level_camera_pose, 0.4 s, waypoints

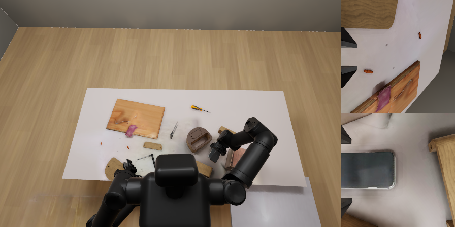R 328 1326 272, 0 100 0, -80 0 60, 77. L -346 1310 184, -41 51 75, 63 -43 64, 27. Camera 1375, -2 92 40, 100 2 0
R582832318500600500420500560077 L413828296459551575563457564027

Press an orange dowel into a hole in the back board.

R582832318500600500420500560078 L415830313455545577584491554028
